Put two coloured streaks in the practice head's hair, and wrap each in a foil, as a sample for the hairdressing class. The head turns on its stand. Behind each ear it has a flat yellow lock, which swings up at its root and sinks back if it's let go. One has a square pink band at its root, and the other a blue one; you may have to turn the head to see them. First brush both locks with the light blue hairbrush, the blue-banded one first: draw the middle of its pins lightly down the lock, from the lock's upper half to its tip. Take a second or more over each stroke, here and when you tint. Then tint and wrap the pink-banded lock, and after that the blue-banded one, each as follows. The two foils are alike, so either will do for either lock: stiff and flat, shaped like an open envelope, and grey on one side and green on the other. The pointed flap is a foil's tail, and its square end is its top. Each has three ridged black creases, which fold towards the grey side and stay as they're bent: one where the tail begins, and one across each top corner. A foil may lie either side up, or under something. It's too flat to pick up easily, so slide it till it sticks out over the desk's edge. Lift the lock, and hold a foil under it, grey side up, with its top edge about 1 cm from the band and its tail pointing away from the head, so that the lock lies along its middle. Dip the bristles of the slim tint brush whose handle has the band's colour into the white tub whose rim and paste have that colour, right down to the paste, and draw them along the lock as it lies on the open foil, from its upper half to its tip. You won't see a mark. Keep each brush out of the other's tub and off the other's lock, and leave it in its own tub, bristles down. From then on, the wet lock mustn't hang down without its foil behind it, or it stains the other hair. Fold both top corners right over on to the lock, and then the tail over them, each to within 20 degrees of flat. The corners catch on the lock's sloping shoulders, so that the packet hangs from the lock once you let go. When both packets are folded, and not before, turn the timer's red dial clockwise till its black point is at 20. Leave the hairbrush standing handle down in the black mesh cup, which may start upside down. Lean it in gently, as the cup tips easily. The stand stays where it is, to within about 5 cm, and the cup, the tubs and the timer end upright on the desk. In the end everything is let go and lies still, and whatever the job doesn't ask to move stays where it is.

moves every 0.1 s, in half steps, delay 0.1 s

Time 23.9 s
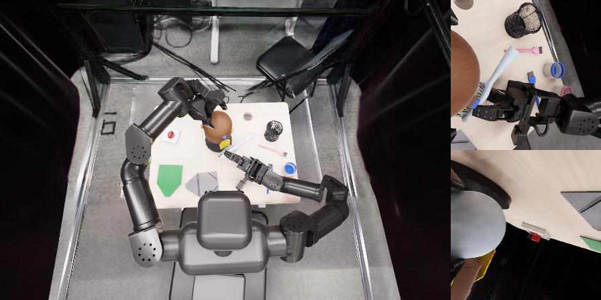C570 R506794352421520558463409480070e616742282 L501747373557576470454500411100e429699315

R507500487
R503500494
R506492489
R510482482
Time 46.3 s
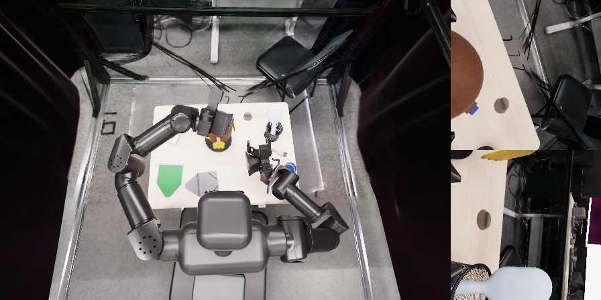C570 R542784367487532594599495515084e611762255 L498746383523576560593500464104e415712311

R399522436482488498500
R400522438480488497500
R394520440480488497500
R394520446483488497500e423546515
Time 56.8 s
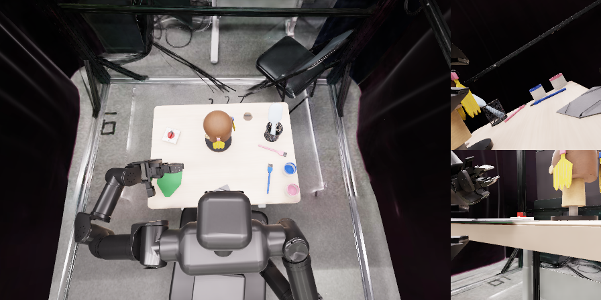C570 R506814279440501580500600499025e576753187 L454777327600501509494587549025e380746249

R484496515
R490498510501500501475
R498498504501500501475
R500500500500500500486
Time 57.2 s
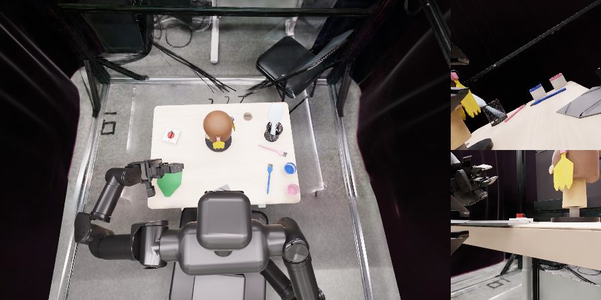C570 R504814282440500580500600500008e578755190 L454777327600501509494587549025e381746249

hold
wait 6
R500480489 L531512501
R501458480 L564522501500498503500
R499432479 L547514494
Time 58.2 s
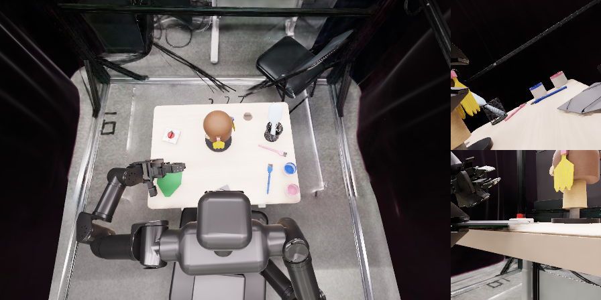C570 R504810280439500580501600500002e580752189 L460779328599503511492586550025e382748249

R501418480 L514502495
R503438509496490490499e554468502
R503464533491478481499e570490525
R508476564492466474499
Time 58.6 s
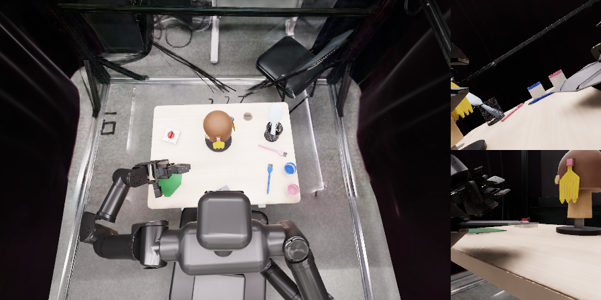C570 R504801280436508576507600496002e587746188 L462779327599502510493587550025e383750249

R512488582490460469499
R518470593498454472499
R518450593502448479499
R519434590509444486499
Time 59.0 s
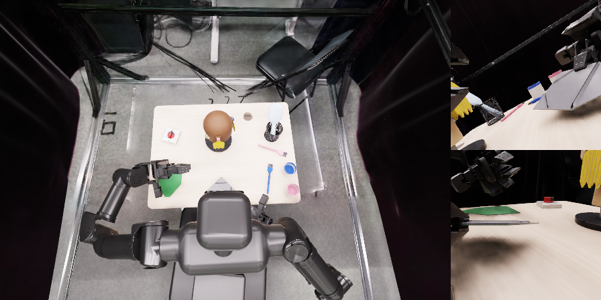C570 R506799293419529551528595490002e605751206 L462779327599502510493587550025e383750249

R516422590513444493499e565520675
R507430587523448504499e532524665
R500434588529450514499
R485454580529458519499
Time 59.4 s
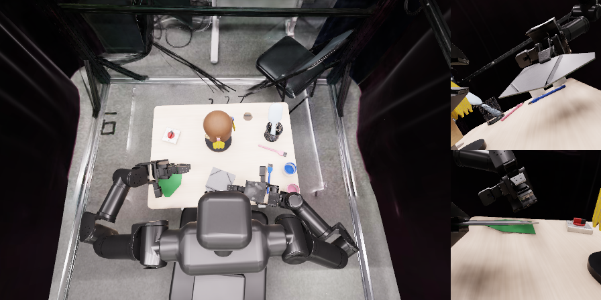C570 R507786307405526517528595510002e615757238 L462779327599502510493587549025e383750249

R474466580533464524499
R464484564533470524499
R461494558531478521499
R457500551528480521499
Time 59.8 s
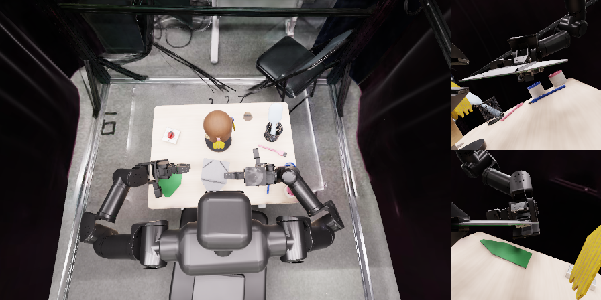C570 R502781319401509497508593537002e608764261 L462779327599502510493587549025e383750249

R458502548528482521499
R474500530517490512499
R488498511
R499496501
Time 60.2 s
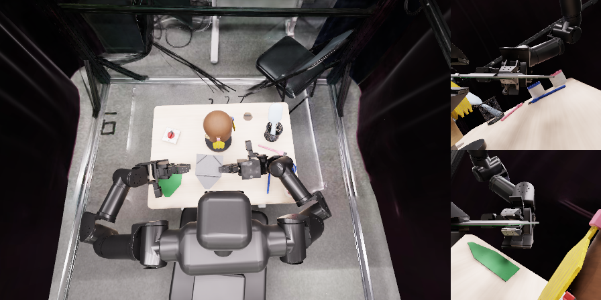C570 R496782327401501487494586550002e599767271 L462779327599502510493587549025e383750249

R499496501
hold
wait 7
L521500502500500497500
L544500506
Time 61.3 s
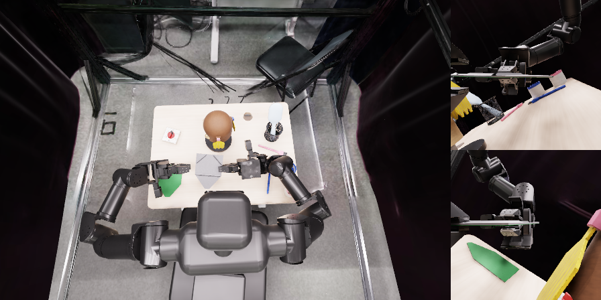C570 R496782327401500487494586550002e599767271 L463780328599502511493587550025e384751249

L545498501
L535496500
L528498501
L530496499
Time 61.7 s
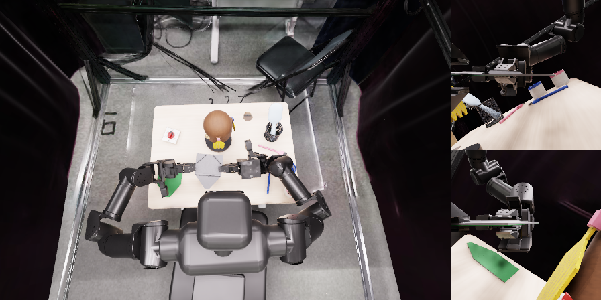C570 R496782327401500487494586550002e599767271 L470780328599502511493587549025e386754251

L518496499501500499475
L509496497501502499475
L501500499501502499486
hold
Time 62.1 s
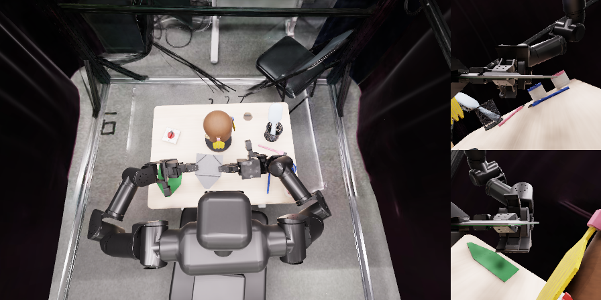C570 R496782327401500487494586550002e599767271 L472779328599501510494586550002e387756251

hold
hold
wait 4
R500500500500500500522
R500500500500500500522
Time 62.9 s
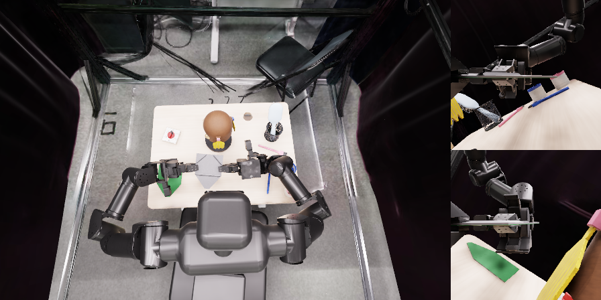C570 R496782327401500487494586550004e599767271 L472780328600501510494586550002e387756251

R500500500500500500516
R500500500500500500505
hold
hold
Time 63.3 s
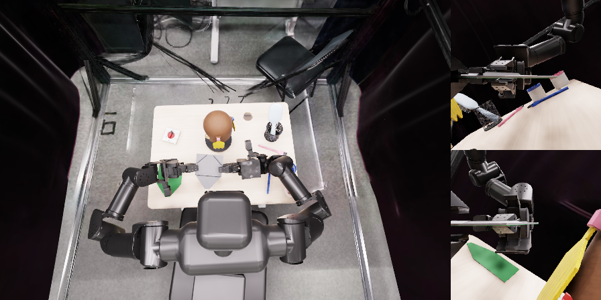C570 R496782327401500487494586550022e600766271 L473780328600501510494586550002e388756251

hold
R527500502
R552500506
R562502510504500496500
R558502512509498495500
R542494510524490491540 L467502506499494496499
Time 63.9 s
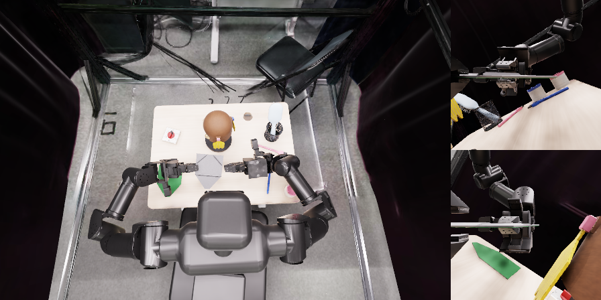C570 R505781327401500486493585551022e604763271 L473780328600501510494586550002e387756251

R531486509537484487540 L436506514496490493499
R518476508546478484540 L420514520495488494499
R513476507549476482526 L420512520496488493499
R505476509550476480515e505472534 L420514520496486493499
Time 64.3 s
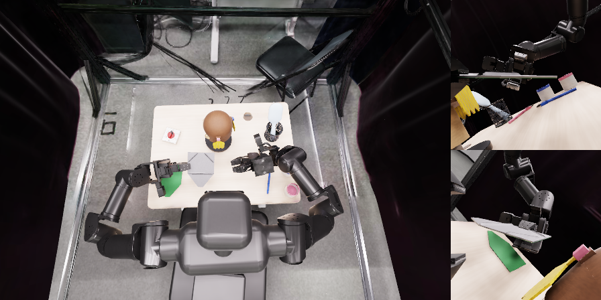C570 R511779329404515476493570572068e608757275 L461780331599495515497588548002e385753249

R504480510550474477506e502474534 L420514520496486493499
R500480508547474477500 L452510513497492497499
R498482510547474477500 L483506505
R498486510547472475500
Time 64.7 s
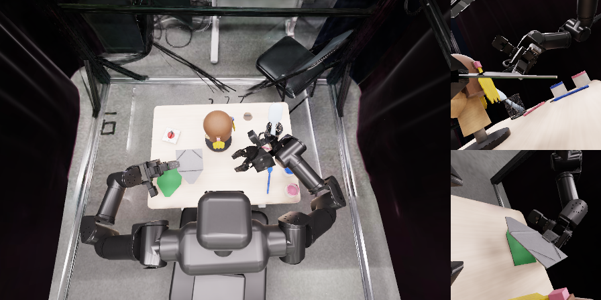C570 R512776331414540469487543590078e609751283 L449782333597492522497589546002e384752248

R497486511547472475500
R495486513547472475500
R495488513546472473500
R493490513545470472500
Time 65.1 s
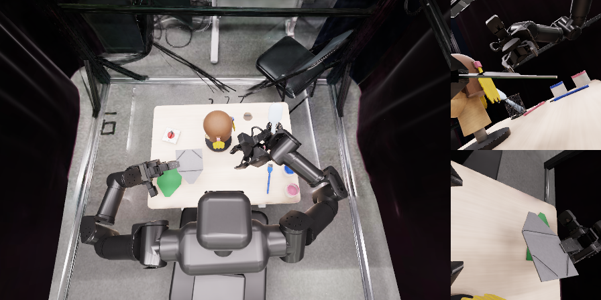C570 R512774334430565471474514596078e608744290 L449782333597492522497589546002e384752248

R490492512543470473500
R486492511543470473500
R487494512543470473500
R486494511542468472500
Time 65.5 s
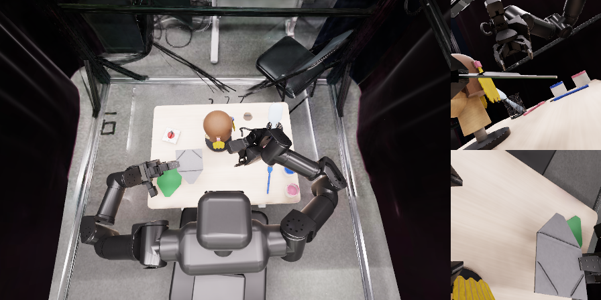C570 R511773337450585483456492589078e605737298 L449782333597492522497589546002e384752248

R487496512543470470500
R484496512542468472500e471474533
R484498512541468470500e469474532
R483500514541468470500
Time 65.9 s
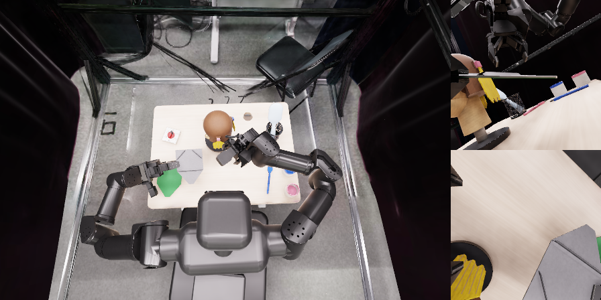C570 R508772341474596506432477570078e599730306 L449782333597492522497589546002e384752248

R484500512541466470500
R483502514539466471500
R483502514539466471500
R483502514538468473500
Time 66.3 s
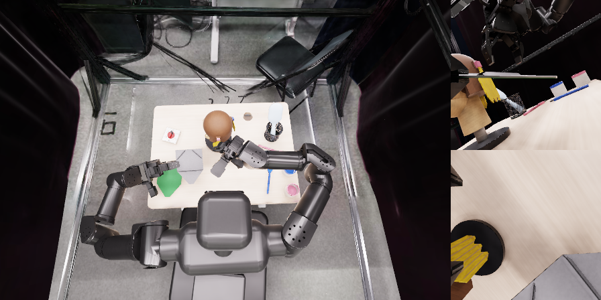C570 R505772345488595528415476547078e594724311 L449782333597492522497589546002e384752248

R484502512533468474500
R484504512532470475500e473458520
R484504515532470478500e473458518
R485504514532470478500
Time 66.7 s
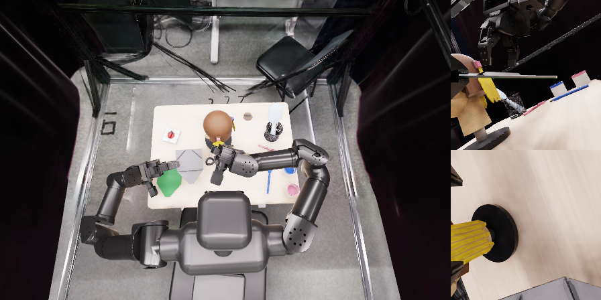C570 R501772348496587549404483522078e588718315 L449782333597492522497589546002e384752248

R487504512530472477500
R484504512530470477500
R484504515530470477500
R493504510517484486500
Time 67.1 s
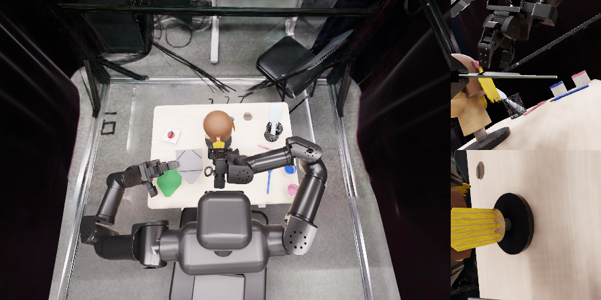C570 R497772351496574567400496498078e583713318 L449782333597492522497589546002e384752248

R500504503504496496500
hold
hold
R501520521500504500495
R497538541500506500495
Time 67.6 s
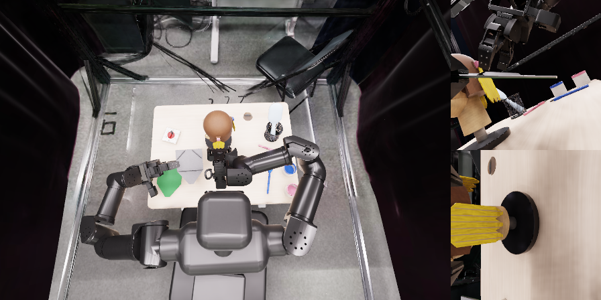C570 R497774353495571571400500494077e581713318 L449782333597492522497589546002e384752248

R499538534500504500494
R501528524
R501522516
R501518513
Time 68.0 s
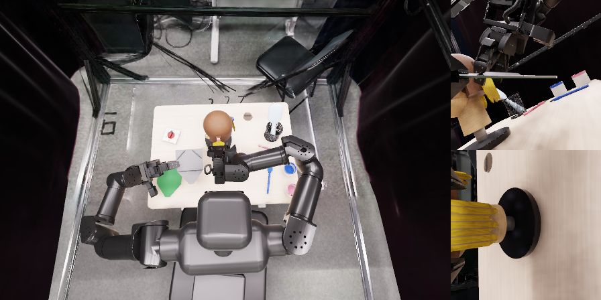C570 R496779358496571571400499495072e580715319 L449782333597492522497589546002e384752248

R500510506501500499495
R500504503501500499495
R500504500499500499494
R500502500499500499494
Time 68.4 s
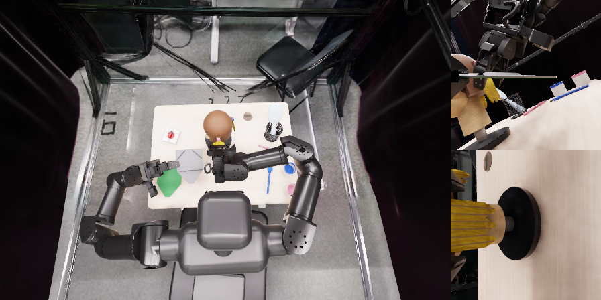C570 R496781360497570571400500495067e579716319 L449782333597492522497589546002e384752248

R500500500500500500494
R500500500500500500494
R500500500500500500494
R500500500500500500494
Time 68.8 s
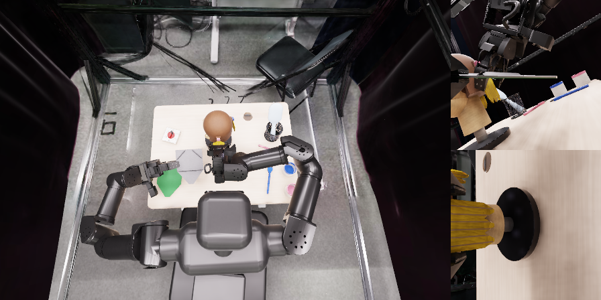C570 R496781360497571571400500495060e579716319 L449782333597492522497589546002e384752248

R501500501500500500494
R503500500500500500494
R503502500500500500495
R503502500500502500495
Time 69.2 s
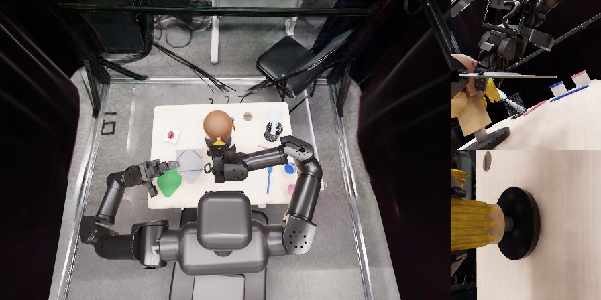C570 R496781360497571571400500495057e579716319 L449782333597492522497589546002e384752248

R503500500500502500507
R500502500
R500502500
hold
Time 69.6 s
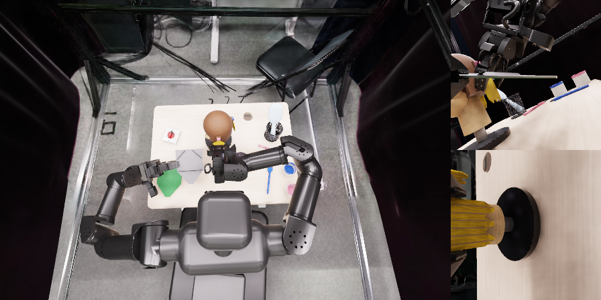C570 R496781360497570571400500496057e579715319 L449782333597492522497589546002e384752248

R501500483482498501500 L499500501
R501498463463498499500 L497502503501502499499
R501490458458498499500 L496502504
R501484460458500499500 L498502504
R501478466459500497500 L500502503
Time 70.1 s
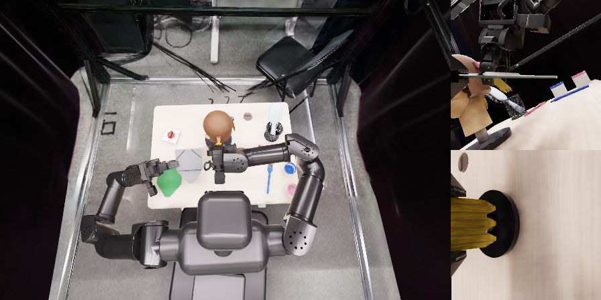C570 R497780351498588547400500496057e581712319 L448782334597492522497588547002e384752249

R501474469460498499500 L500502503500504500499
R499470473460500499500e496494501 L506502503
R499466476459500497500e489496502 L513502505
R498464483460500499500 L534502501
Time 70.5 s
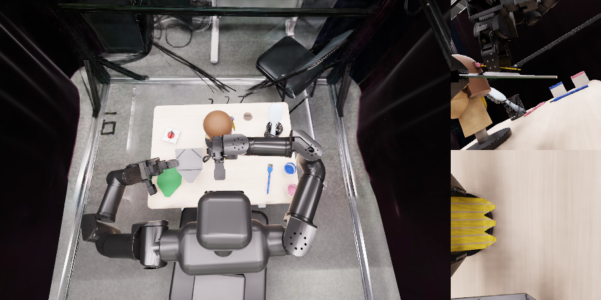C570 R497775345500598522400501495057e580709319 L448782335598492520498588547002e385753250

R498464486462500500500 L551500502
R497478494479500501500 L565498499
R497492503 L572500498
R497496503 L576498499
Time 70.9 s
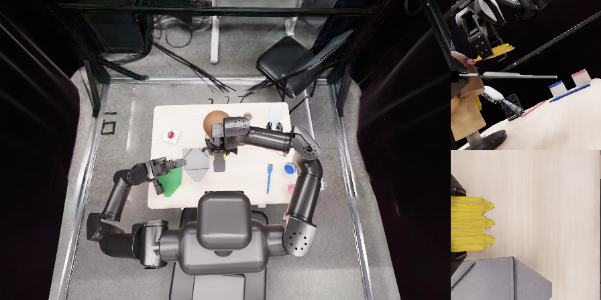C570 R497770342500600501400500495057e577708320 L460782336598492521497588547002e388757251

R497498503e499480501 L575496501
R497498503e499476501 L569492501
R500496503 L564492501
R500496503 L557488502
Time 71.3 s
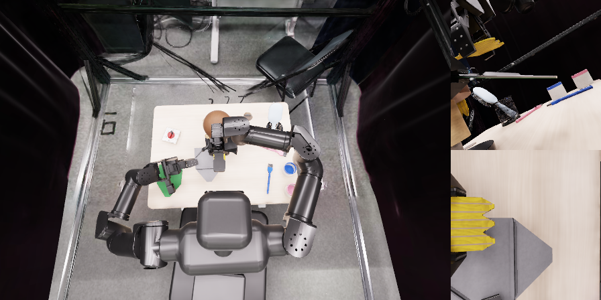C570 R497770342500600501400500495057e577706320 L473782337598492521497588547002e392761252

L549486503
L541484503
L535484502
L527482502
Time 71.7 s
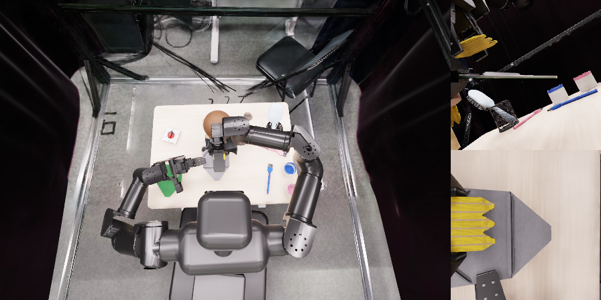C570 R497770342500600501400500495056e577705320 L482779338598492521497588547002e396765254

Re500486500 L518482502
Re500484500 L508484503
L504484504
L501482504
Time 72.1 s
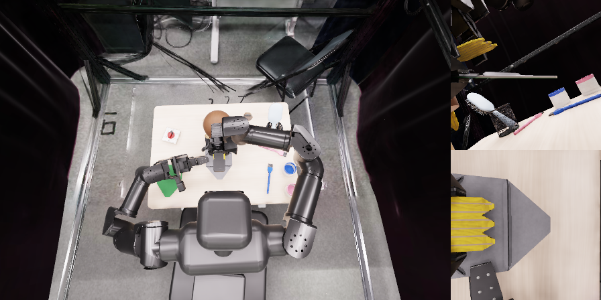C570 R497770342500600501400500495056e577704320 L485776339598492520498588547002e397765255

L501480504
L501488501
L500496500
hold
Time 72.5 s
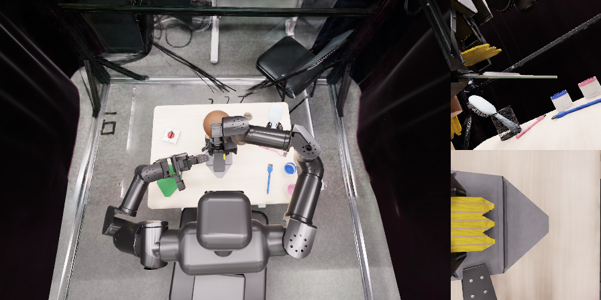C570 R497770342500600501400500495056e577704320 L485774339598492520498588547002e397765256

hold
R501500501500500500514
R501500501500500500512
R500500500500500500508
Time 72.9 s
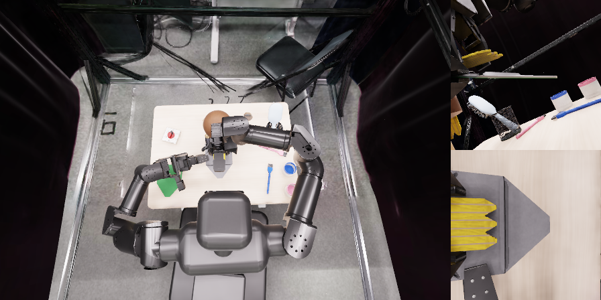C570 R497769343500600501400500495063e577704320 L485774339598491520498588547002e397765256

hold
hold
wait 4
R501480499
R501460499
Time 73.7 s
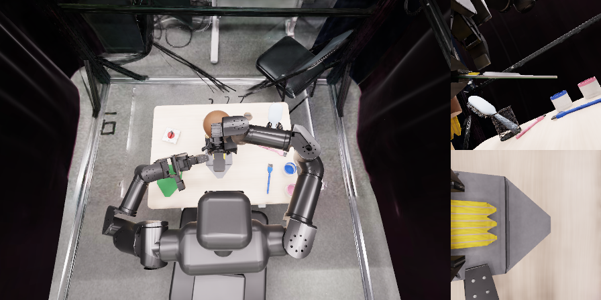C570 R497769343500600501400500495067e577703320 L485774339598492520498588547002e397765256

R499446501
R497446500
R500466500
R501488501
